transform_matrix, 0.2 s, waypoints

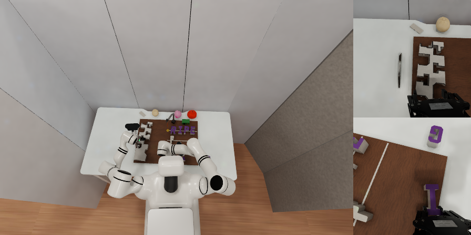R 247 -28 48, 7 -27 -96, -97 -26 1, 30. L 386 267 107, 35 2 -94, 7 -100 0, 61. Camera -140 -18 1452, 48 0 -88, 3 -100 1
right matrix: 0.248 -0.966 0.066 0.247 -0.928 -0.257 -0.269 -0.028 0.277 0.006 -0.961 0.048; gripper: 0.030
left matrix: 0.934 0.069 0.351 0.386 0.065 -0.998 0.022 0.267 0.351 0.002 -0.936 0.107; gripper: 0.061

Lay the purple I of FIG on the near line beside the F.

right matrix: 0.241 -0.969 0.061 0.249 -0.930 -0.248 -0.273 -0.029 0.279 0.009 -0.960 0.068; gripper: 0.019
left matrix: 0.934 0.070 0.350 0.386 0.066 -0.998 0.024 0.267 0.351 0.001 -0.936 0.106; gripper: 0.062
